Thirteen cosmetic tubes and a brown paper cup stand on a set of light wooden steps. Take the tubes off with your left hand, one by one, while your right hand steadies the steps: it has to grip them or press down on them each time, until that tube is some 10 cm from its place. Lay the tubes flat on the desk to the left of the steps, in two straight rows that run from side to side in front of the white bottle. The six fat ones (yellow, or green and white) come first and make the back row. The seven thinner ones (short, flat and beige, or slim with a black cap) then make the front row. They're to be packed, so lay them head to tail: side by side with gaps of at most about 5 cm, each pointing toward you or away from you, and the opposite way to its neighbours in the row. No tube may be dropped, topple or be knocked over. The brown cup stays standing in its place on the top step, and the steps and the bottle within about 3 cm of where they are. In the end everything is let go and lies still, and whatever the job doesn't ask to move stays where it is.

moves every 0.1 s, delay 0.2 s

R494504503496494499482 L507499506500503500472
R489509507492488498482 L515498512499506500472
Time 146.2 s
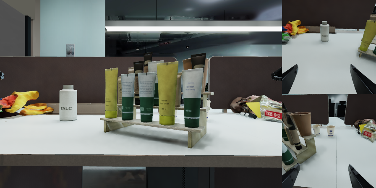C501 R570493323490512599600503509088 L426493324503510599600496498088

R482506508493482498490 L522493518501509501485
R479501509495479498500 L526487522502510501500
R478501508497478497500 L527483524504511501500
R478501508498478497500 L528483524504511500500
R479502506500478497500 L529484523504512500500
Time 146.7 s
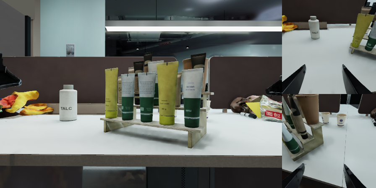C501 R565500326472529592596505528071 L435496331515517597599496486061

R479503506502478498500 L530485523503513501500
R478504504505477499500 L530486523503513501500
R478503504507477500500 L530488523502513501500
R476505506509478502500 L530489523502513501500
R474507508511478504500 L530491523502513501500
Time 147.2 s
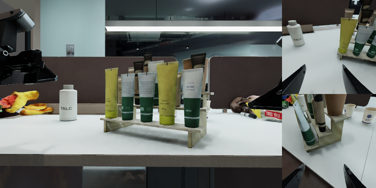C501 R556507328445534576582506557071 L448493343532518593595497468061

R473508511512481505500 L529494524501513501500
R472507513512483505500 L528495524501512501500
R482500509510489503500 L519495515502508500500
R487498506508492503500 L516497512502507500500
R487502504505493504500 L516497515502508501500
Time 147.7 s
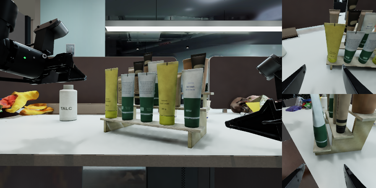C501 R546515333424524560563504578071 L460492354548520585587498451061

R487504504504493504500 L516498515502508501500
R491500502503494503500 L512497509502506500500
R495498500502496502500 L509497507501504500500
R497498498 L509496508502504500500
R498498497 L509498507501504500500
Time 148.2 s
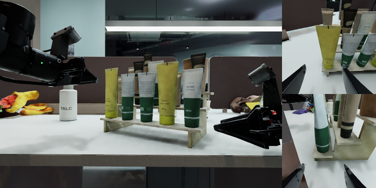C501 R542517336419517556557501582071 L466493360555520581583498444061

R498498497 L508499506501504500500
R498498497 L508498505501504500500
R498498497 L507498505501504501500
R498499498 L507498505501504501500
L506499504
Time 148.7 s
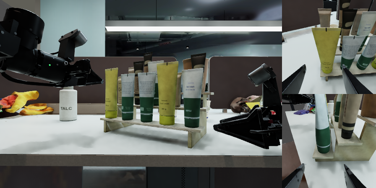C501 R541517335418517555556501583071 L469493364559521578580498440061

L504499501
L503498500
L502498500
L502497500
L502497500
L502498500
L502498499
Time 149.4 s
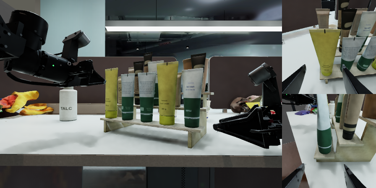C501 R541516335417516554555501584071 L470493365560521577579499438061

L501498500
hold
hold
hold
hold
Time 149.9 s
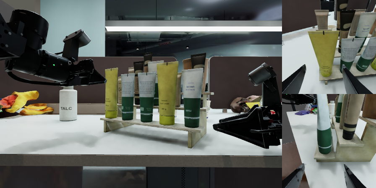C501 R541516335417516554555501584071 L471493365561521576578499438061

R493504503 L505501506501498499500
R486508507 L510502513501497499500
R484508511 L513503518501496499500
R486505513 L511502518501497499500
R491502510 L506501512
R495501507 L505501510
R497501506 L505501510
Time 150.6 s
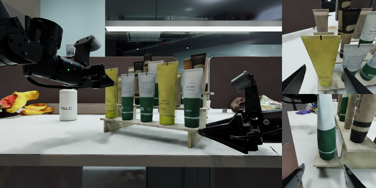C501 R534519338416516552553502585071 L476494371559520578579500439061

R497501505 L506501509
R498500505 L504501508
R499500504 L502500505
R501500503500502499494 L502500505
R501501502500502499494 L504499507
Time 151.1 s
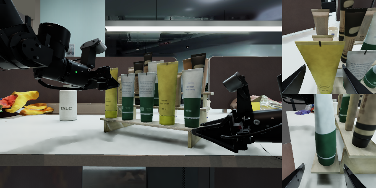C501 R532519339417516553554501584071 L478495374559520578580500439061

R502501502500502499488 L504501506501498499500
R502500502500501499488 L502501503500498499494
R502500502500501500488 L500499502500499499494
R501500502500501500488 L499498502500499499488
R500500501500501500488 L499498501500499499488
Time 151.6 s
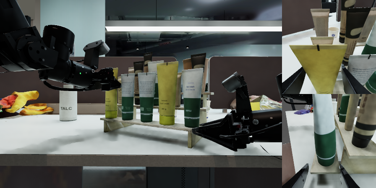C501 R532520340417517553554502584055 L480495376559519578580500440057

R500500500500500500488 L499499501500499499488
R500500500500500500494 L499499501500499499494
R500500500500500500494 L499499501500499499494
R500500500500500500494 L499499501500499500494
R500500500500500500504 L499499501500500500504
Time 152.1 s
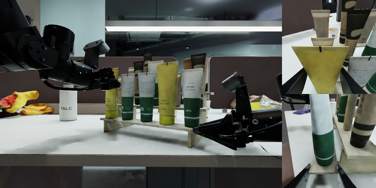C501 R532520340417517554555501584049 L479495376559519579580500440052

L495492496
L491485491500499501500
L483482484497498503500
L475485482494496505500
L467496488491494507500
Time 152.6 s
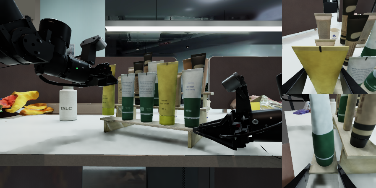C501 R532520340417517554555501584049 L477491374558520579581499441052

L463505494489493508500
L463510500488493508500
L463508503489493507500
L464507505489494507500
L465508505489494506500
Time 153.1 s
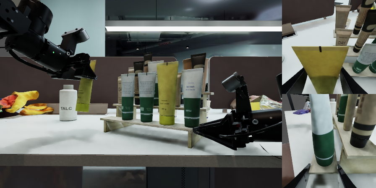C501 R532520340417517554555501584049 L460490371546538580587499451052

L465508506489495506500
L466510505488495506500
L466510505488495505500
L466510505488495505500
L466510505488495505500
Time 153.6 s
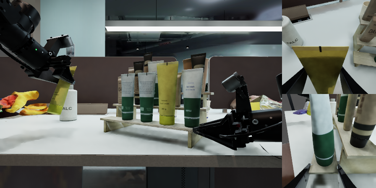C501 R532520340417517554555501584049 L442494374532555577593499462052

L465511505488495505500
L465511505488495504500
L465510504487495504500
L465510504487494504500
L465510504487494504500
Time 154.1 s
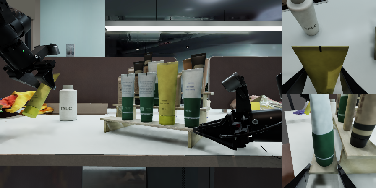C501 R532520340417517554555501584049 L425498378520571568596499472052

L465511503487494503500
L465510503487495502500
L465510502486495502500
L465511502486494502500
L466511501486494502500
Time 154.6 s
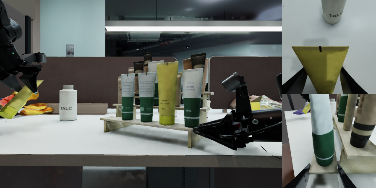C501 R532520340417517554555501584049 L407501382510583555599499483052

L466511501486494501500
L467510501486494501500
L466511500485494500500
L469515498486495500500
L473521495487496499500
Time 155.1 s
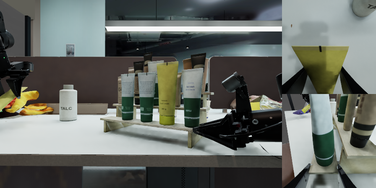C501 R532520340417517554555501584049 L389505386502592538600500495052

L482523494490498499500
L490523493494500499500
L496520498497501500500
L497519503
L498513502
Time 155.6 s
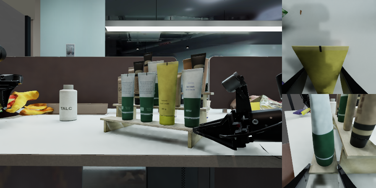C501 R532520340417517554555501584049 L378515386500597526600500500052

L500512501
L501514502
L501516502
L501513500
L501511499
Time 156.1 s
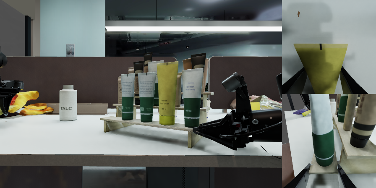C501 R532520340417517554555501584049 L377520389500596527600500500052

L502511498
L502511498
L502512498
L502511498
L502508497497501499500
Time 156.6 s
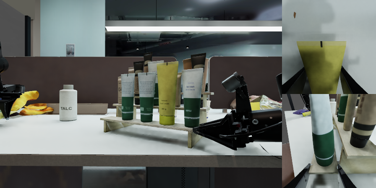C501 R532520340417517554555501584049 L377524390500596527600501500052

L502505496497501499500
L502503496
L502502495
L502502495
L502502497
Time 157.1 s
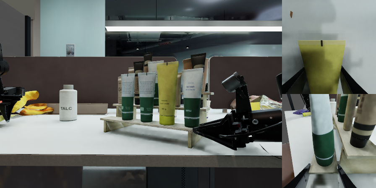C501 R532520340417517554555501584049 L377526390500597526600500500052

L501501498
hold
hold
hold
hold
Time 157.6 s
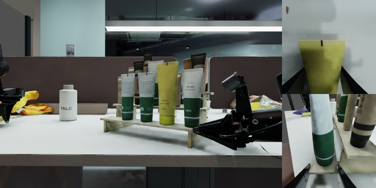C501 R532520340417517554555501584049 L378527389501597524600500499052

L500499500500500500514
L500499500500500500511
L500500500500500500506
hold
L502491500
L503481500501500500500
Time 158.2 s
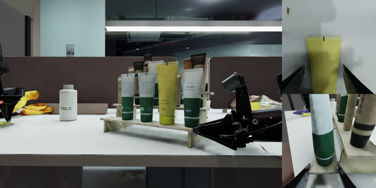C501 R532520340417517554555501584049 L378526389501597524600500499063

L512475497504501500500
L519472494506502499500
L527473496509504500494
L532481495511505499494
L535486493511506499500
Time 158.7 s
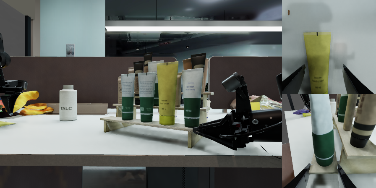C501 R532520340417517554555501584049 L383518387501596527600500496061

L534485494512506499500
L533484495512506499500
L533485495512506498500
L533486494511506498500
L534485494511506498500
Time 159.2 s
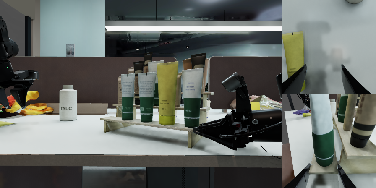C501 R532520340417517554555501584049 L399513381506591540599500486057

L535485493511506497500
L534485493511505497500
L534486493511505497500
L534486493511506497500
L535485493511506496500
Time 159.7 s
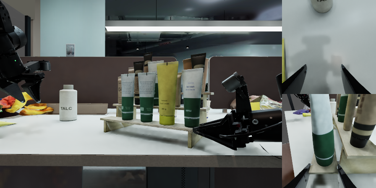C501 R532520340417517554555501584049 L416508376513585552597500475057

L534485493511506496500
L535486492510506496500
L535486492510506495500
L535486492510506495500
L535485492510505495500
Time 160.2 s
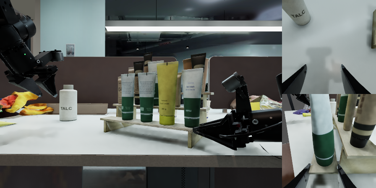C501 R532520340417517554555501584049 L433502371523576561594500465057

L535485492510505495500
L534486492510505495500
L533486491510505495500
L533485491510505495500
L533486492510505495500
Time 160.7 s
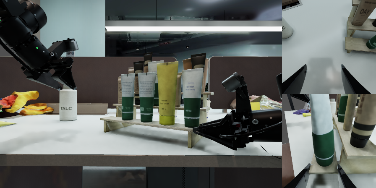C501 R532520340417517554555501584049 L450497365534565568589500455057

L534486492510505494500
L534487492509505494500
L534487493509505494500
L521491497507502496500
L518493498506502496500
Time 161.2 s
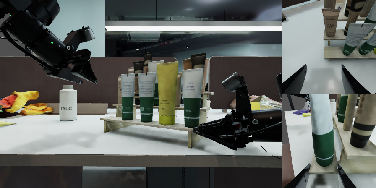C501 R532520340417517554555501584049 L467493359546553571584500446057

L519493498506502496500
L521493497506503495500
L514495500504502496500
L511498501503501497500
L511499501503501497500
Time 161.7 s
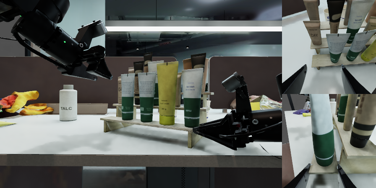C501 R532520340417517554555501584049 L476491357552546572581500441057

L511499500503501497500
L509499501503501497500
L508499501503500498500
L508499501503500498500
L508498501503501498500
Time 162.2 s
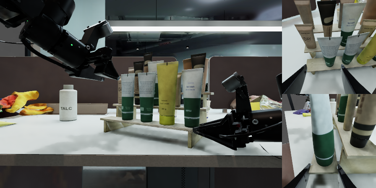C501 R532520340417517554555501584049 L481491357556542572579500439057

L506498501502501498500
L503498501
L502498501
L501498501
L501498501
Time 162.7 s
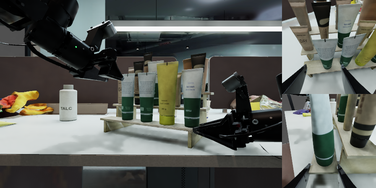C501 R532520340417517554555501584049 L483492357557540572578500438057

L501498501
hold
hold
hold
L506504506
L511509513
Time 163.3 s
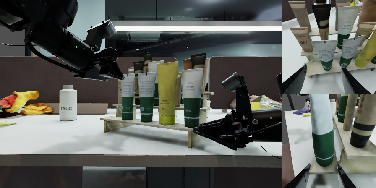C501 R532520340417517554555501584049 L484491357557539572578500438057

L514509517
L512505517502498499500
L508502512
L506501510
L506500511
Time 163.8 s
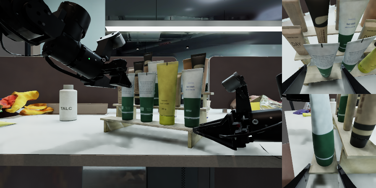C501 R532520340417517554555501584049 L489496362557540572578499438057

L506501510
L505501508
L503500505
L503498506
L504497507
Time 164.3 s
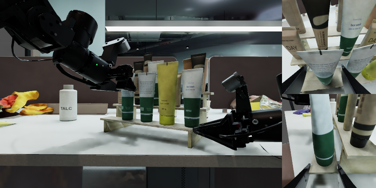C501 R532520340417517554555501584049 L491499366557539572579499438057

L505497508
L503497505501500500494
L501497503500500500494
L500497501500499500488
L500498501500499500488
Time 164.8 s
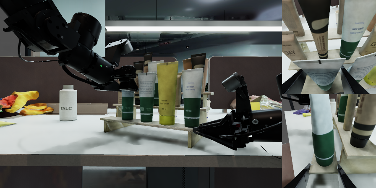C501 R532520340417517554555501584049 L493498368557539572579499438054

L500499500500500501488
L499499500500500501488
L500499500500500501494
L500499500500500500494
L495492495499499500494
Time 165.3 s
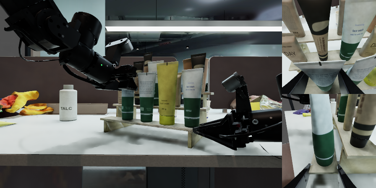C501 R532520340417517554555501584049 L493498368557539572579499438046

L491484490498498499504
L485483486494494494500
L481487484490490490500
L479495484486488488500
L480498485486487488500
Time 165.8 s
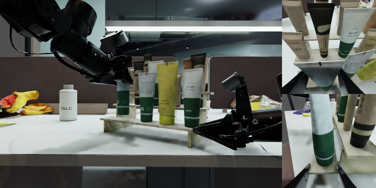C501 R532520340417517554555501584049 L489494364555541572581493442046

L481498486486486487500
L481498486486486487500
L481497487486486487500
L481498486487486487500
L480499486487485487500
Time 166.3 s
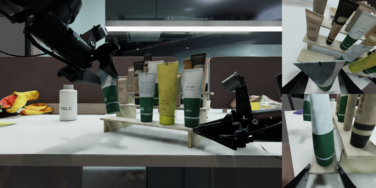C501 R532520340417517554555501584049 L480493356549549573587466464046

L481499486487485487500
L481499486487485488500
L481499486487485488500
L481500486488484488500
L481500486488484487500
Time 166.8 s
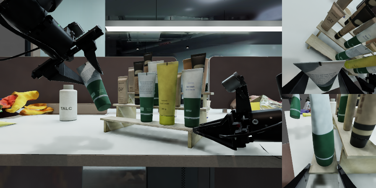C501 R532520340417517554555501584049 L471492348542555572584446493046

L481500486488483487500
L481500486488483488500
L481501487489483488500
L481502488489483488500
L481502490489483488500
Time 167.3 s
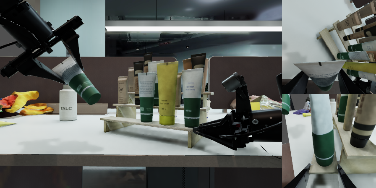C501 R532520340417517554555501584049 L463491341535562571569432525046

L481502492489483488500
L481502494490483488500
L482501496490483487500
L483501500491483487500
L483502501491483488500
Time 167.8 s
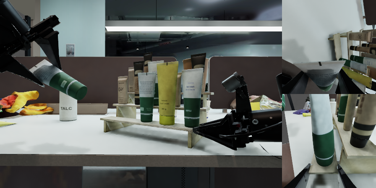C501 R532520340417517554555501584049 L453493336527568568546429553046

L483503504491483488500
L483504506491482488500
L482505510492482488500
L482505512492482488500
L482506516493482488500
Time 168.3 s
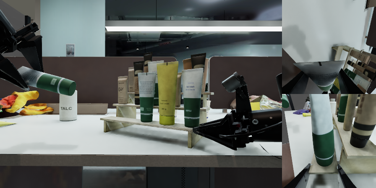C501 R532520340417517554555501584049 L444495337520574564516433573046

L482507518493482488500
L482508520493482488500
L482507522494482489500
L482507522494482489500
L481507522495481489500
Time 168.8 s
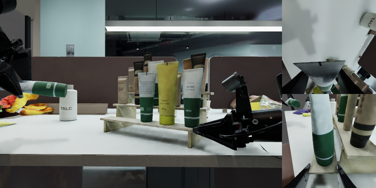C501 R532520340417517554555501584049 L434500344514580558482444581046

L481507522495481489500
L481507522495481489500
L482508521495480489500
L482508520494480489500
L481509520494480490500
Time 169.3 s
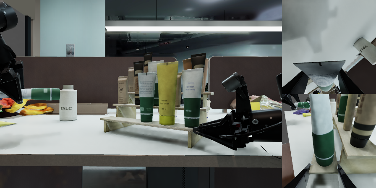C501 R532520340417517554555501584049 L424504354510584554450458575046

L481509520494480490500
L480510518494480490500
L480510518494480491500
L481510518494479491500
L481510518495479491500
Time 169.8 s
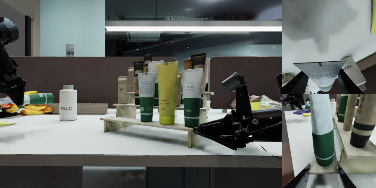C501 R532520340417517554555501584049 L415509363506588548423474558046

L480510518495479491500
L479510518494479492500
L479510517494478492500
L480511516494478492500
L480514515495479492500
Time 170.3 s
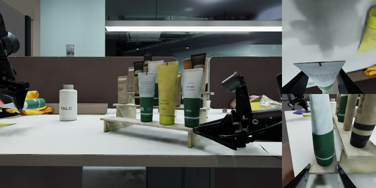C501 R532520340417517554555501584049 L405513373503591542406488531046

L482515513495481493500
L486512508496486495500
L490512504498492497500
L492512502499496498500
L493512502499497499500
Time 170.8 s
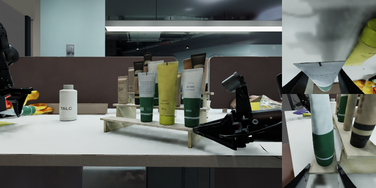C501 R532520340417517554555501584049 L397519379500593536400499505046

L494510502
L496505502
L497504502
L497506501
L496508500
